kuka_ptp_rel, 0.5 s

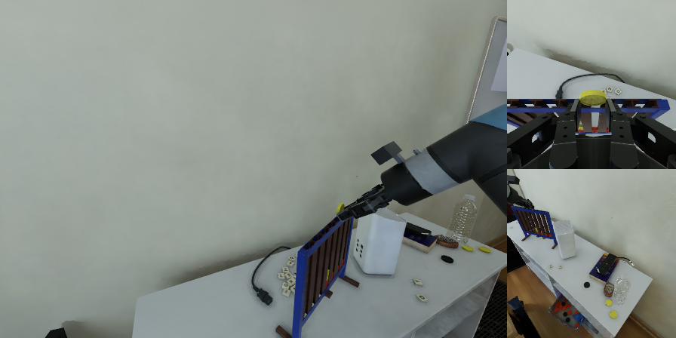R joints -189 -87 154 -196 -67 -25, 426 169 277, 63 30 -71, 43 -90 0, 29. Camera 111 525 503, 90 -34 -28, -36 -93 0

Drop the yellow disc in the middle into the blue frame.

PTP_REL {A1 0.08, A2 3.09, A3 -0.12, A4 -3.00, A5 -0.06, A6 0.07}
GRIP(0.1)
